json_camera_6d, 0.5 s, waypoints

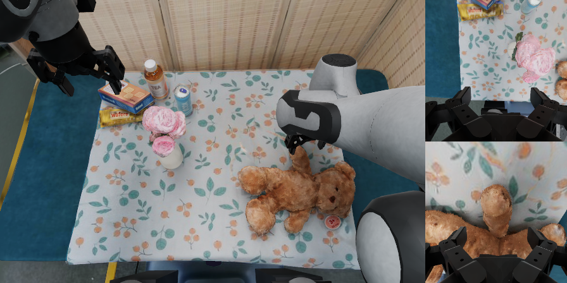R 294 23 818, 7 61 79, 98 -18 6, 85. L -234 -101 512, 2 47 88, 100 -4 0, 85. Camera 880, -2 -39 -92
{"right": {"position": [0.294, 0.023, 0.818], "rotation": [-0.180, -0.769, 0.614, 0.981, -0.183, 0.059], "gripper": 0.085}, "left": {"position": [-0.234, -0.101, 0.512], "rotation": [-0.036, -0.882, 0.469, 0.999, -0.039, 0.003], "gripper": 0.085}}

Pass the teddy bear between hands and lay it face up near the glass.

{"right": {"position": [0.295, 0.023, 0.821], "rotation": [-0.183, -0.766, 0.617, 0.981, -0.187, 0.059], "gripper": 0.085}, "left": {"position": [-0.234, -0.103, 0.513], "rotation": [-0.040, -0.880, 0.474, 0.999, -0.044, 0.004], "gripper": 0.085}}
